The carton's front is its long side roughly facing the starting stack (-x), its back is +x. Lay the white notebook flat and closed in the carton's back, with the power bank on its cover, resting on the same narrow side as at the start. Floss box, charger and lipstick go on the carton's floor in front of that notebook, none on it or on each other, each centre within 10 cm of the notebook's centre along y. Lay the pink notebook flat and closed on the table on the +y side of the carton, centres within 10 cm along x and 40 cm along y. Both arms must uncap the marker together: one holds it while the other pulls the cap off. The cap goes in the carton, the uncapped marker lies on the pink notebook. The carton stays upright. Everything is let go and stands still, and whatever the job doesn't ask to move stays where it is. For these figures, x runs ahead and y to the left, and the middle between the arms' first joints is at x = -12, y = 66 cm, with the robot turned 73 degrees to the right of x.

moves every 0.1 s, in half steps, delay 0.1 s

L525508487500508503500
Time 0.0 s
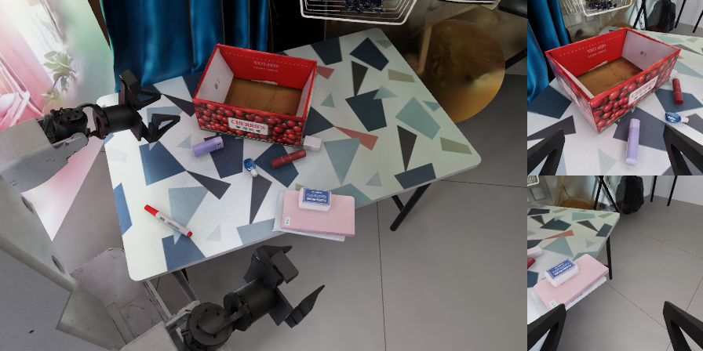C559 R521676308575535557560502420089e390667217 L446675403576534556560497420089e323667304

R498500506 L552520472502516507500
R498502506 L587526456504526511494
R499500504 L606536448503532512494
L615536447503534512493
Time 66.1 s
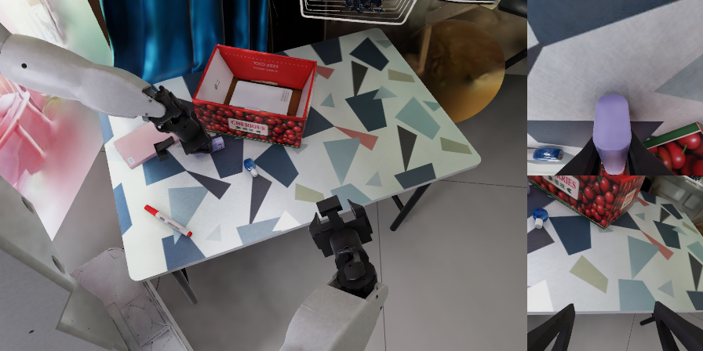C559 R540695348493544590591467524073e474661216 L464716403534593515458500591021e342636410

hold
L501478496498498499490
L501458493500496497490
L509424489505482491490
L518400484507472485490
L535386481506458479490
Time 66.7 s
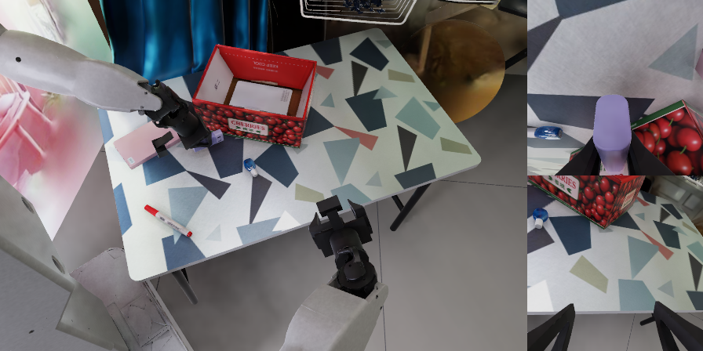C559 R540695348493544590591467524073e474661216 L465703403536590523447499585021e342637410

L545384482504448475490
L562396502501438476490
L573412514496436476490
L579442542492434481490
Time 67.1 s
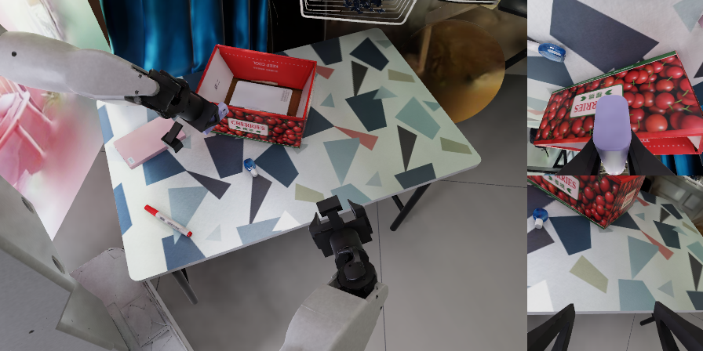C559 R540695348493544590591467524073e474661216 L474683404535585540417508556021e350641407

L581460568490434484490
L578484586486432489490
L577496593485432491490
L573512598482432494490
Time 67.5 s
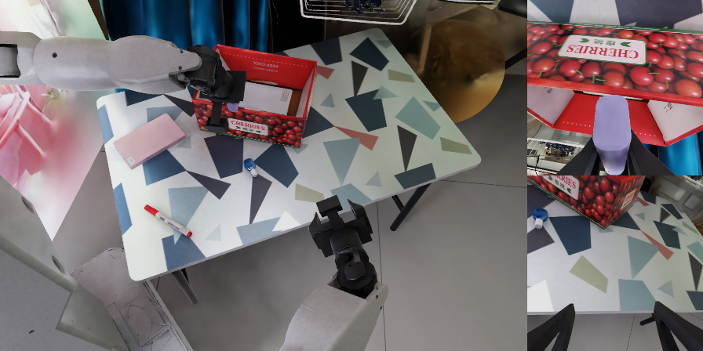C559 R540695348493544590591467524073e474661216 L488680422520586547402517510021e370646401

L568520599480432497490
L556524594480436500490e618472488
L548524588480442502490e615460493
L535514573486456502490
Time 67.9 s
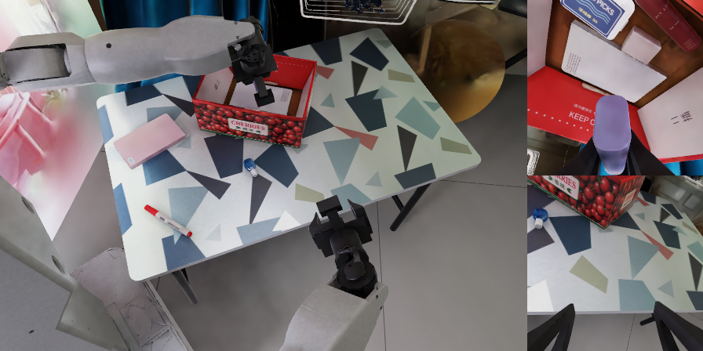C559 R540695348493544590591467524073e474661216 L497687441500592539408515464021e390645397

L525510555490468503490
L518504522494484501490
L514498501
L508494496
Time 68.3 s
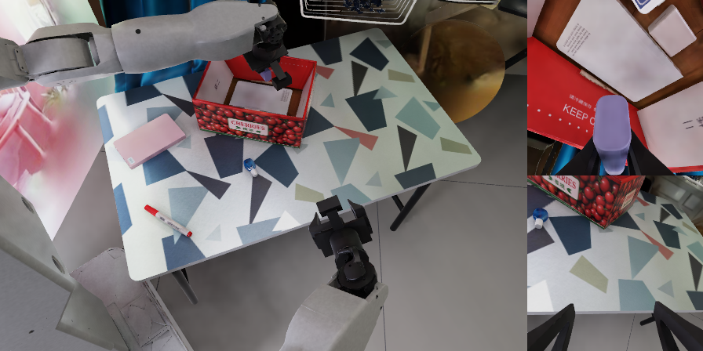C559 R540695348493544590591467524073e474661216 L500688449492593535414511451021e401640397

L504496498
L503496500
L503496500
L503496500
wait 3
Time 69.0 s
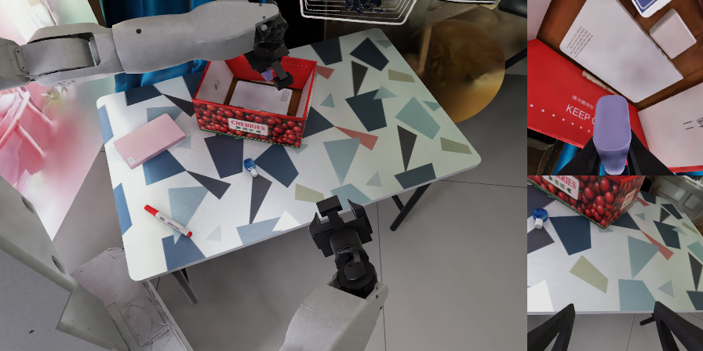C559 R540695348493544590591467524073e474661216 L500688449493594535414511450021e401640396

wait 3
L497524500499502504490
L497548500498504509490
L498568499499506512490
L495576496497504513490
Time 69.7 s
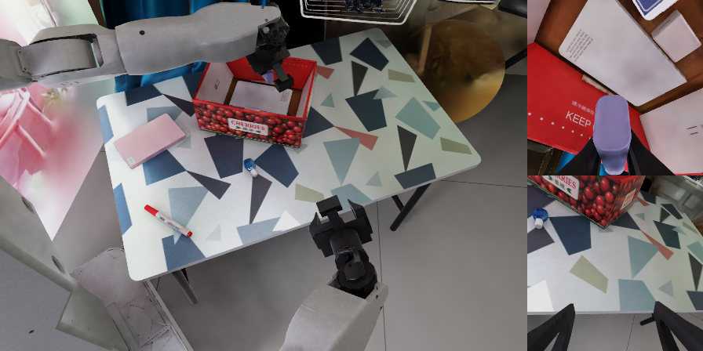C559 R540695348493544590591467524073e474661216 L500694449490594534413509451021e404640395

L497572495497504513490
L498564496499504512490
L500550497499504507490
L498542496499504504490
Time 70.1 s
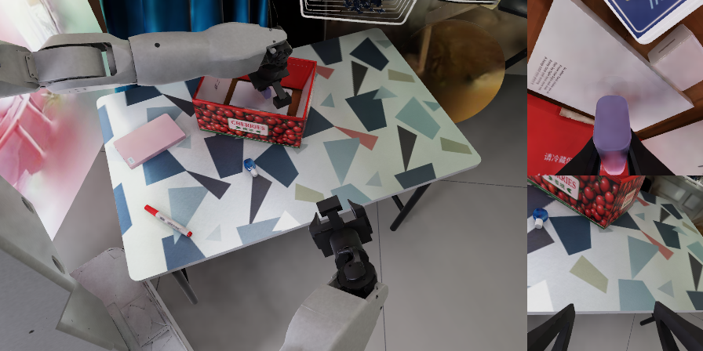C559 R540695348493544590591467524073e474661216 L499707449484593532412502453021e408641391

L498530496
L497524498
L494518498500502503490
L494516498e503494502
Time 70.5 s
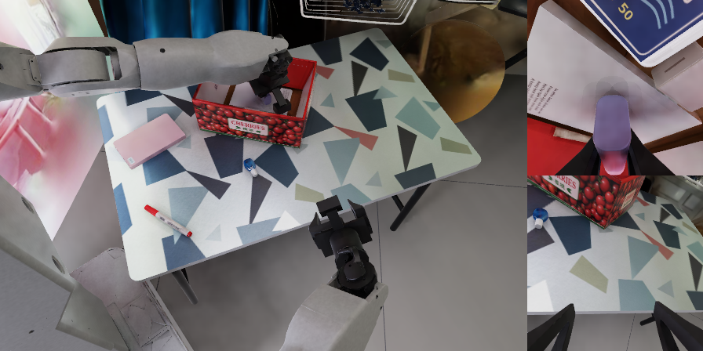C559 R540695348493544590591467524073e474661216 L499711448484593532412501453021e410641389

L494514498e502494504
L496508502
L495504506500498503538
L495504506500500503538
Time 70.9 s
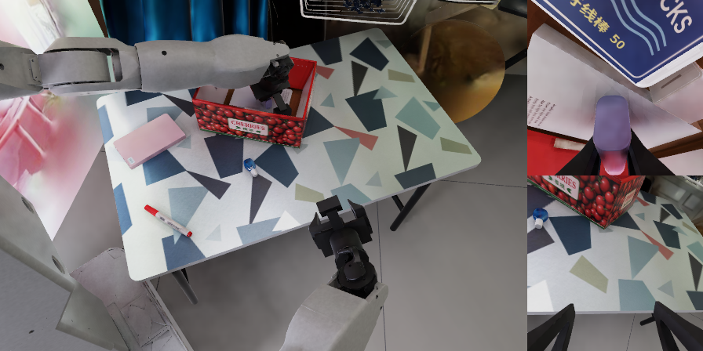C559 R540695348493544590591467524073e474661216 L500712447484593533411500455029e410640389

L495502503500500503529
L496504499499500502509
L494506501
L497504500
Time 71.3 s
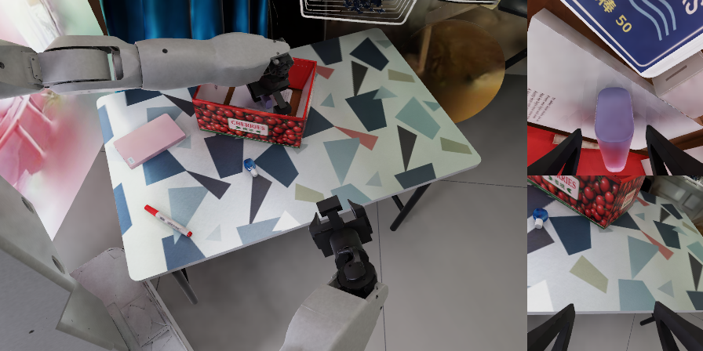C559 R540695348493544590591467524073e473661216 L500712448483593533411500454058e410640390

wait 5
R473504499494494501496 L500480500
R443506498490486500500 L500462500500498500500
R403508498482478501489 L500428503497494495500
R382516489476472502492 L500402510493488492500
R374514486474470500488 L504396511500490480500
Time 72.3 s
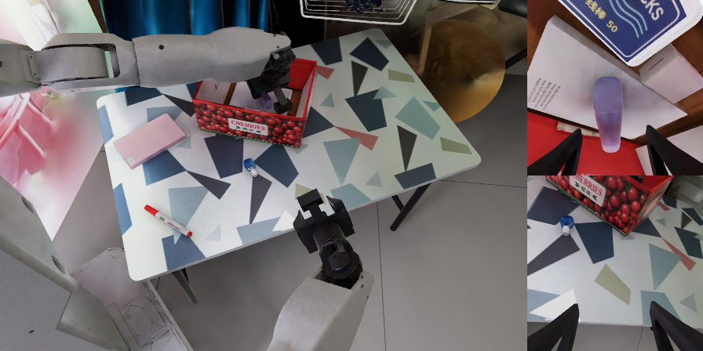C559 R522695349480552583587471539060e473660214 L500702446483594528412499452058e407640393

R377512488476472499493 L513404505509496472500
R376510490477472500488 L512432494508498476500
R373510490479472501493 L504460488504496485500e473496522
R376508490477474500488 L499488492501496496500e484492518
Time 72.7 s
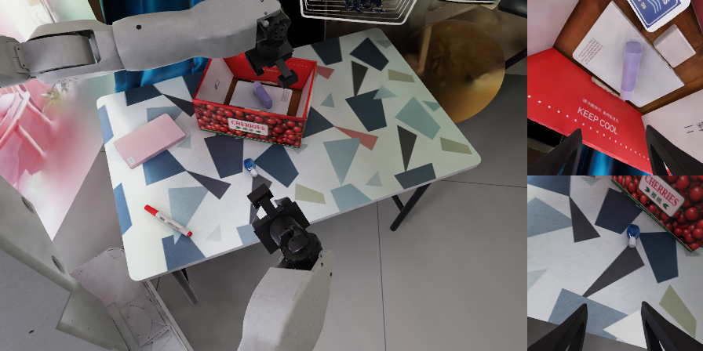C559 R496698347463564568578480560045e473659211 L503686446497595532415515449058e401639398

R378506491478474498493 L497494500
R381504493480474500494 L499490512
R381504493480474500500 L500492510
R391504496483476499500 L498496509
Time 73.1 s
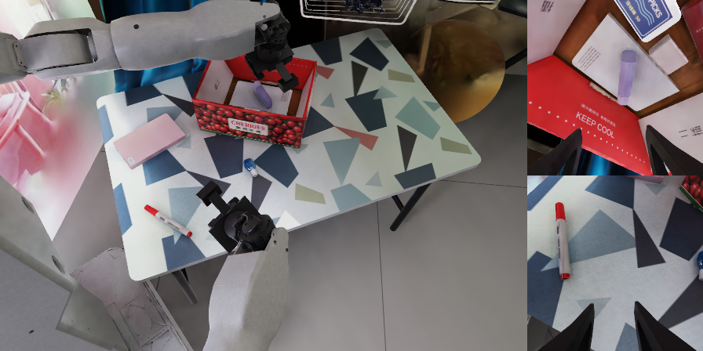C559 R471701344452573549565492576036e473659212 L503686444498595532415515450058e400638399

R400500501484478500500 L498498506
R428498502490486500500 Le493488515
R450498502493490499500e491510521 Le492486517
R477500500496494499500 L498496506
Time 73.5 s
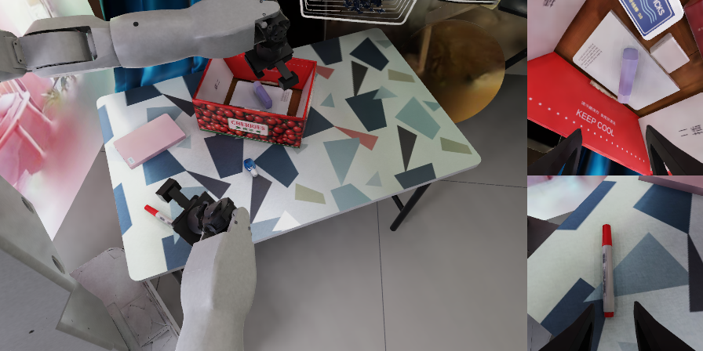C559 R453701344446576537555498584036e473661216 L503686444497595532415514449058e400637400

R492500501
L501504496
R504504498 L501502496
R504504498
R503504500
